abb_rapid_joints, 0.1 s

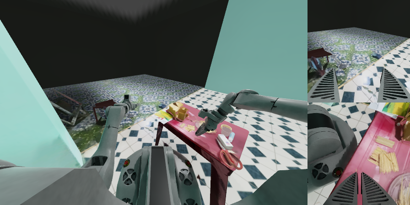R joints -25 -79 -69 -107 30 -42 56, 245 -303 35, 16 33 -93, 91 -41 1, 8. L joints 67 0 -1 -103 0 54 0, 518 236 141, 92 1 -39, 1 -100 1, 119. Base. Camera -247 27 559, 89 0 -46, 0 -100 0
T_ROB_R: MoveAbsJ [-25.1,-79.2,-69.1,-106.5,30.1,-41.7,56.4], vmax, fine, tool0;
T_ROB_R: g_MoveTo 8.5;
T_ROB_L: MoveAbsJ [66.6,-0.4,-0.9,-103.2,0.1,53.8,0.0], vmax, fine, tool0;
T_ROB_L: g_MoveTo 118.8;
Set_base [0.0,0.0,0.0];

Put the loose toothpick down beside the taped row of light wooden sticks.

T_ROB_R: MoveAbsJ [-25.7,-79.6,-69.1,-106.8,30.4,-41.1,55.7], vmax, fine, tool0;
T_ROB_R: g_MoveTo 10.0;
T_ROB_L: g_MoveTo 118.7;
